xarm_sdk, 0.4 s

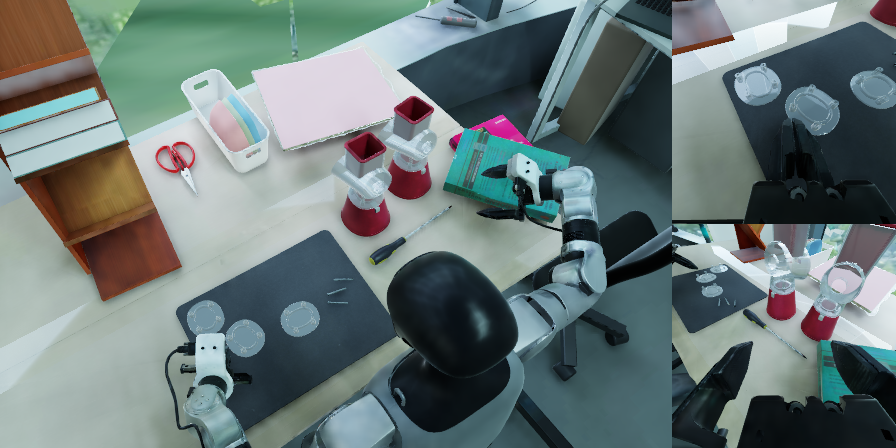R 267 -341 153, 65 60 -46, 71 -70 9, 84. L 295 232 37, 69 -42 -59, -51 -86 2, 0. Camera -103 229 1017, 45 -28 -85, -52 -85 0
right.set_servo_cartesian([266.6, -340.6, 152.8, 168.7, -62.3, 55.4])
right.set_gripper_position(850)
left.set_servo_cartesian([295.3, 231.8, 37.4, 178.3, -54.0, -29.1])
left.set_gripper_position(0)

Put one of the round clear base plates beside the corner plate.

left.set_servo_cartesian([286.7, 217.6, 51.0, 179.0, -53.4, -20.6])
left.set_gripper_position(735)
